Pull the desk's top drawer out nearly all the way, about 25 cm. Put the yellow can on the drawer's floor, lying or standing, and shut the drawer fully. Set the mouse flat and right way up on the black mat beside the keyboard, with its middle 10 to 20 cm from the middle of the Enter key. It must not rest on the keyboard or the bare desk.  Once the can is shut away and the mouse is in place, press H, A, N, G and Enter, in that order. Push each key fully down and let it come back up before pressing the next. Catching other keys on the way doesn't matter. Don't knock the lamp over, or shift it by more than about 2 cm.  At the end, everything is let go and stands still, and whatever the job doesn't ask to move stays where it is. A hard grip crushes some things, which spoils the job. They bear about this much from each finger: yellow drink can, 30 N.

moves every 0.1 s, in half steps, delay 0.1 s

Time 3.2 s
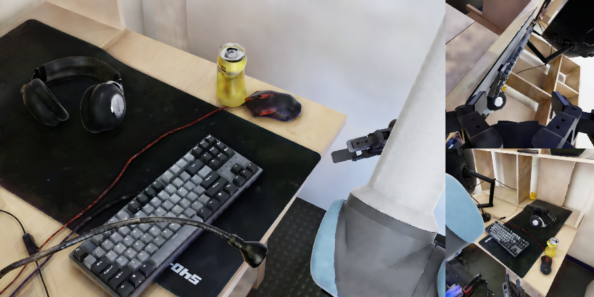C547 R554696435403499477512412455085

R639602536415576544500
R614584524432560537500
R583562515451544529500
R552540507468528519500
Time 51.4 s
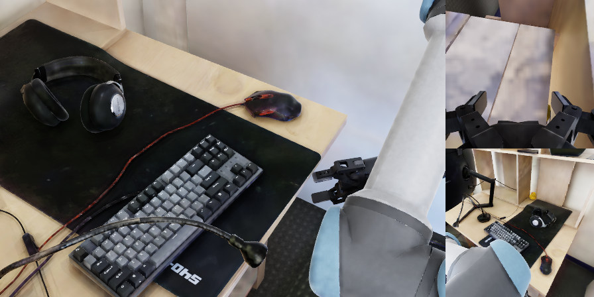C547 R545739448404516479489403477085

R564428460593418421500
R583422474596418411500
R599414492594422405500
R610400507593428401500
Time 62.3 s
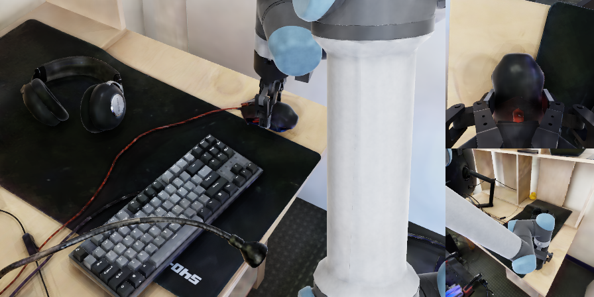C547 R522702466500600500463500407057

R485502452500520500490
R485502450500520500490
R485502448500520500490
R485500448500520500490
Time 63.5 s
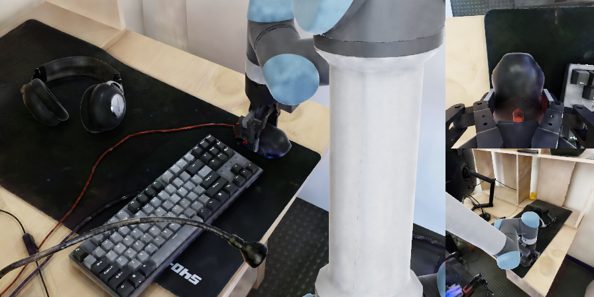C547 R518704451500600500443500418057

R497520492
R499514494498500500521
R499510494498500500521
R499508494498500500521
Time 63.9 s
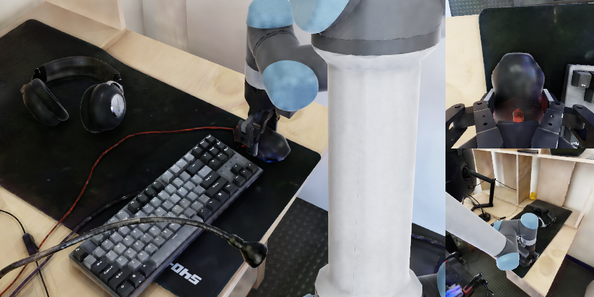C547 R518706451500600500442500418057

R499508494498500500521
R499506494498500500520
R498506496500500500505
R498504496
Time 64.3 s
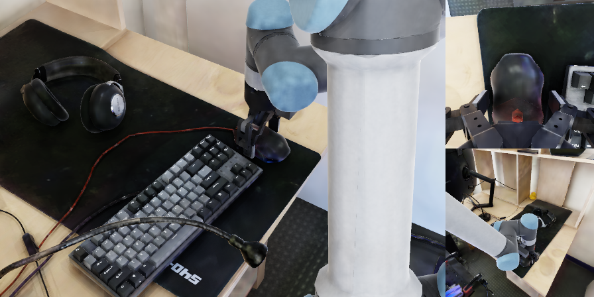C547 R518706450500600500442500418078

hold
hold
hold
hold
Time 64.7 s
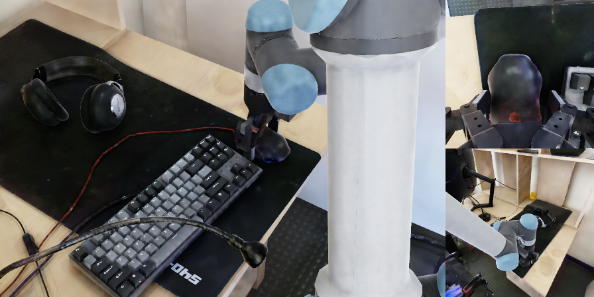C547 R518707450500600500442500418078

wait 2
R500486502
R500474502
R500462502
R500454502
R500450502
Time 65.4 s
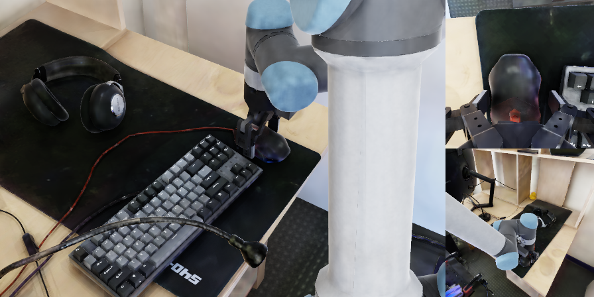C547 R518705450500600500442500418078

R500448502
R500446504
R500452504
R500464504
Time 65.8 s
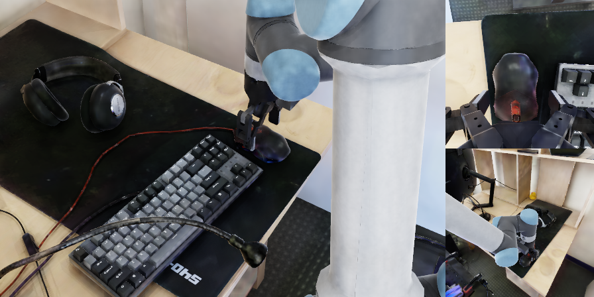C547 R518700450500600500442500418078

R500476502
R500486502
R500490502
R500492502
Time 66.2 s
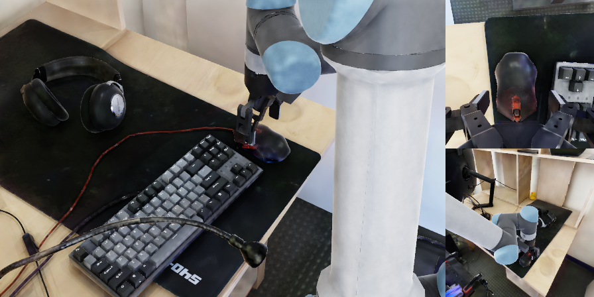C547 R518697450500600500442500418078

R500494502
R500494502
R500496502
hold
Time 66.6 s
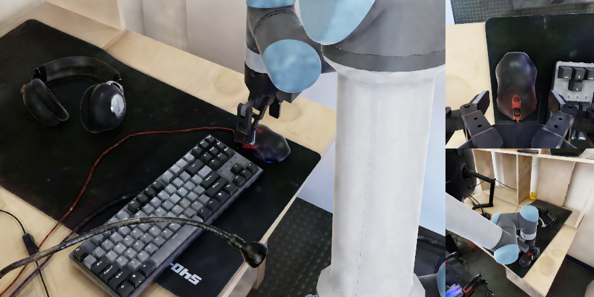C547 R517696450500600500442500418078

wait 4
R496502498498496500500
R487502491496488502500
R470502479492474503500
R452500463487458505500
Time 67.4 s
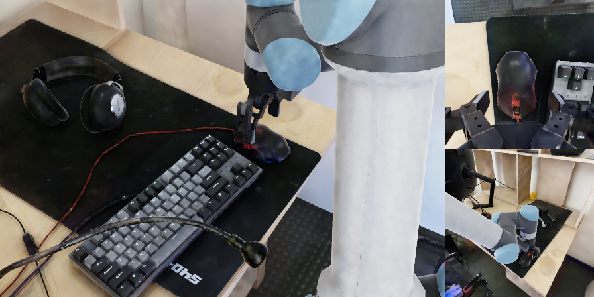C547 R517695450500600500444500417078

R431500445481442508500
R415498429477426512500
R402496414474414515500
R392492398470402519500
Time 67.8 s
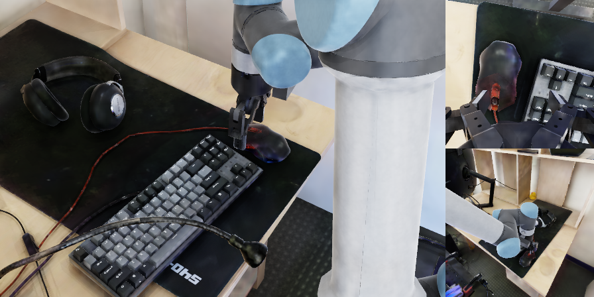C547 R510695444498600493463492407078

R387488386468394521500
R384484374467390525500
R387480366467388529500
R392476362467388531500
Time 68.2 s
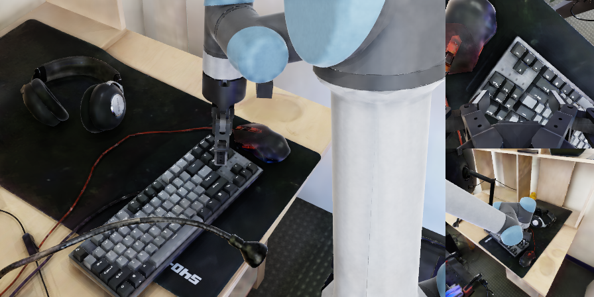C547 R496693431495598479506479402078

R398472361466392533500
R407470364466398535500
R417470369468406533500
R428470380471416531500
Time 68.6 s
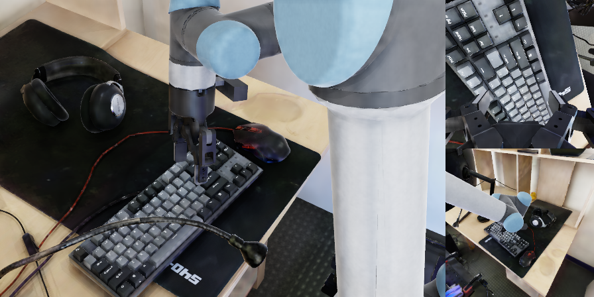C547 R484690415496593464551471419078

R440474395475428528500
R455478413479444524500
R468484436484460518500
R480490458489474511500
